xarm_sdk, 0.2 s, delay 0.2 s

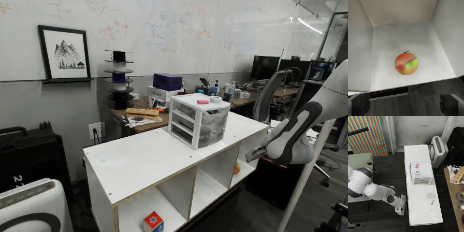R 552 -282 174, 44 -7 -89, -16 -99 0, 77. Camera 268 534 668, 71 -61 -37, -63 -78 7
arm.set_servo_cartesian([552.4, -281.8, 174.3, -179.8, -26.5, -9.3])
arm.set_gripper_position(835)

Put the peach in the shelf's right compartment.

arm.set_servo_cartesian([526.5, -282.0, 187.0, -179.5, -24.9, -12.0])
arm.set_gripper_position(850)
